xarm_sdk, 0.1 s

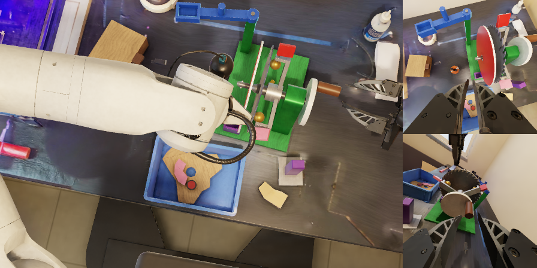R 443 -225 173, 28 90 -33, 86 -8 50, 39. L 378 25 213, 35 -7 -93, -24 -97 -2, 13. Camera 107 1 1068, 23 4 -97, 18 -98 0
right.set_servo_cartesian([443.0, -224.8, 173.3, 123.3, -53.6, 135.2])
right.set_gripper_position(400)
left.set_servo_cartesian([378.2, 25.3, 213.1, -178.9, -21.2, -14.4])
left.set_gripper_position(133)

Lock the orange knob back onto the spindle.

right.set_servo_cartesian([445.3, -214.2, 170.5, 123.3, -53.7, 135.4])
right.set_gripper_position(414)
left.set_servo_cartesian([390.2, 44.1, 183.9, -178.5, -16.7, -17.0])
left.set_gripper_position(138)
